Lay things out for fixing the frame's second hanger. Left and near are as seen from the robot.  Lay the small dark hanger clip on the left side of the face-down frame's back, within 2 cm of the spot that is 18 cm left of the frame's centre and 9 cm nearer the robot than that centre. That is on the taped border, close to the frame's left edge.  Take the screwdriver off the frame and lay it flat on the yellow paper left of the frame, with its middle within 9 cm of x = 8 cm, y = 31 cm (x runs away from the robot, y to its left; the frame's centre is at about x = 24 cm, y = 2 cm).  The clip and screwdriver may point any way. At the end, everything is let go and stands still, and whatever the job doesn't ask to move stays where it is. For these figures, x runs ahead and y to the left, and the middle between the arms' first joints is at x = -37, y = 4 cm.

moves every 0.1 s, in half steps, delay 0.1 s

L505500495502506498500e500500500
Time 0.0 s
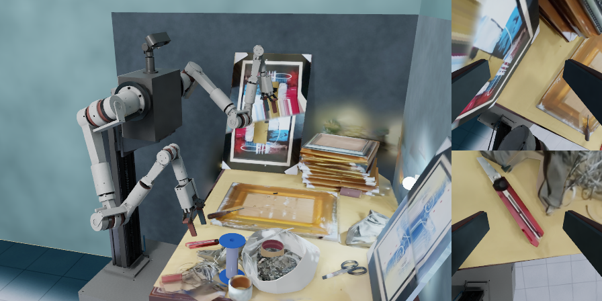C520 R476703581528595490466500406078e398693591 L557638760523597495535487407077e521642748

L521494478508522493500e498500498
L540490455513542488500e497500493
L554490427519560486500e494502491
L559492394524576483500e492504490
L553498362526590481500e490506488
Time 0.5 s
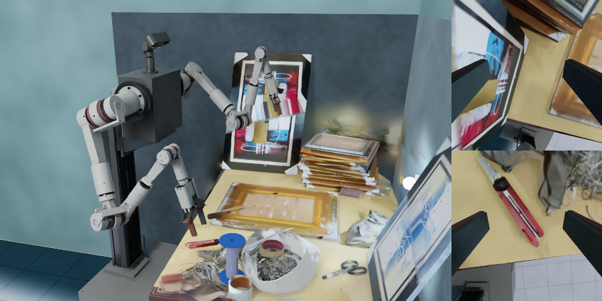C520 R476703581528595490466500406078e398693591 L567636749531595497499497400077e520643747

L542510327528604481500e487508485
L517528299528612483500e487508485
L482548282527616489500e485508485
L444568268524620493500e483508482
L406588272519618496500e481508482
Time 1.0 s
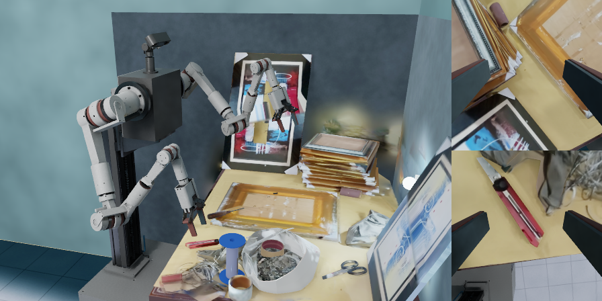C520 R476703580528595490466500406078e398693591 L572644697535592484416523452077e517645743

L370608289516614501500e479510481
L342618314513610505500e480508479
L329620350510598510500e481506482
L319620379505588513500e481506482
L323612410503578515500e481508484
